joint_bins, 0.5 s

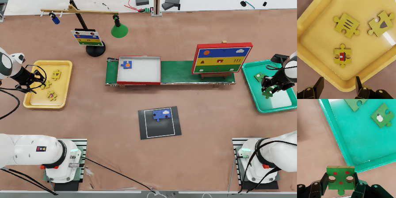R joints 22 -26 -35 -159 -16 124 15, 302 -579 156, -20 6 -98, -23 -97 -1, 51. L joints 0 -6 26 -149 -3 131 -17, 349 677 130, -15 -14 -98, 71 -71 0, 62. Camera -39 29 1042, 32 3 -95, -1 -100 -3

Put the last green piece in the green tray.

127 155 102 135 124 147 84 31 128 128 128 128 128 128 128 175
